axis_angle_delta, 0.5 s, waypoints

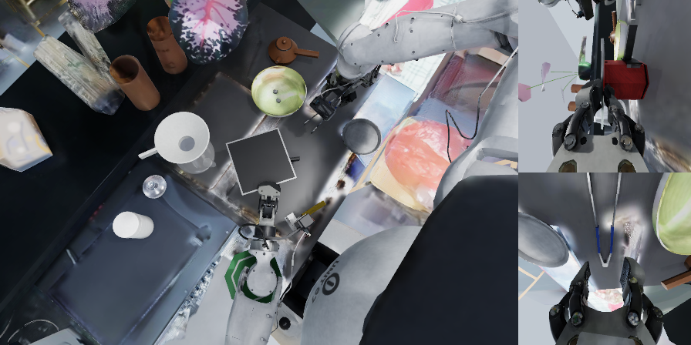R 313 -486 60, 0 0 -100, 98 -18 0, 56. L 314 -129 99, 50 -87 0, 0 0 -100, 3. Camera 246 16 885, 14 -20 -97, -81 -58 0

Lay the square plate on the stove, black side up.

right position: -0.1 0.1 0.0; rotation: 0.27 0.73 0.62 0.2; gripper: 5.6
left position: 0.0 0.0 -0.1; gripper: 2.8
